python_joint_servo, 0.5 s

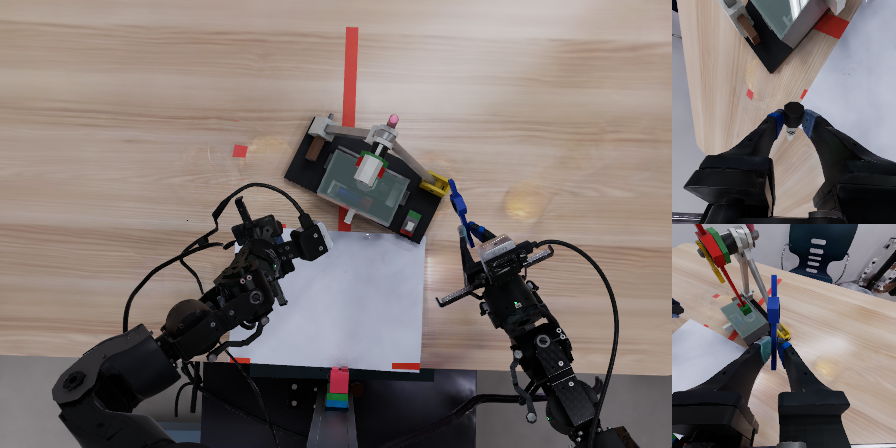R joints -14 52 -22 100 40 2 -3, 299 -157 154, 78 41 -46, 46 -89 -1, 6. L joints -25 -39 61 97 -14 -8 57, 288 117 83, 45 -7 -89, -83 -39 -39, 22. Camera 222 20 1209, 7 0 -100, 4 -100 0
right.servo_j([-0.242, 0.900, -0.392, 1.743, 0.702, 0.028, -0.044])
right.gripper.move(0.006)
left.servo_j([-0.433, -0.686, 1.063, 1.701, -0.245, -0.139, 1.002])
left.gripper.move(0.022)

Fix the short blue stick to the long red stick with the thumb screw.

right.servo_j([-0.238, 0.920, -0.347, 1.800, 0.627, 0.144, 0.081])
right.gripper.move(0.000)
left.servo_j([-0.355, -0.804, 1.108, 1.834, -0.058, -0.057, 0.822])
left.gripper.move(0.000)
